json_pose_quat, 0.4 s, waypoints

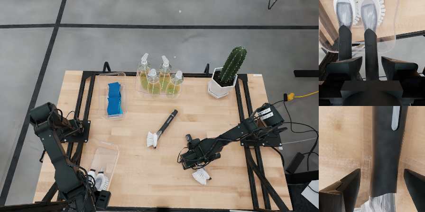R -142 -172 20, -7 -2 -100, 33 -95 -1, 48. L -327 308 131, -30 5 -95, -18 -98 1, 42. Camera -291 27 1039, 40 0 -92, 2 -100 1
{"right": {"position": [-0.142, -0.172, 0.020], "rotation": [0.003, 0.986, 0.165, -0.037], "gripper": 0.048}, "left": {"position": [-0.327, 0.308, 0.131], "rotation": [0.010, -0.983, 0.092, 0.156], "gripper": 0.042}}

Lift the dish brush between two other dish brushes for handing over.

{"right": {"rotation": [0.006, 0.986, 0.165, -0.037], "gripper": 0.005}, "left": {"rotation": [0.011, -0.983, 0.092, 0.156]}}
